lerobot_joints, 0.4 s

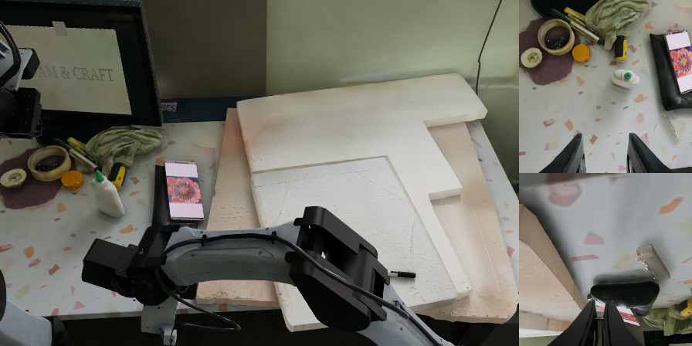R joints 79 132 108 -56 36 -102, 189 144 61, 60 3 -80, 3 100 5, 7. L joints 13 77 100 -83 6 12, 279 357 312, 50 1 -86, 0 -100 -1, 29. Camera -266 -30 844, 66 4 -75, 5 -100 0
{"right_j1.pos": 78.9, "right_j2.pos": 131.8, "right_j3.pos": 108.5, "right_j4.pos": -56.5, "right_j5.pos": 35.6, "right_j6.pos": -101.7, "right_grip.pos": 7, "left_j1.pos": 13.2, "left_j2.pos": 77.1, "left_j3.pos": 99.6, "left_j4.pos": -83.0, "left_j5.pos": 5.9, "left_j6.pos": 11.8, "left_grip.pos": 30}

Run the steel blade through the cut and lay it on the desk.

{"right_j1.pos": 79.1, "right_j2.pos": 134.8, "right_j3.pos": 106.5, "right_j4.pos": -54.1, "right_j5.pos": 35.7, "right_j6.pos": -102.7, "right_grip.pos": 0, "left_j1.pos": 13.2, "left_j2.pos": 77.1, "left_j3.pos": 99.6, "left_j4.pos": -83.0, "left_j5.pos": 5.9, "left_j6.pos": 11.8, "left_grip.pos": 30}
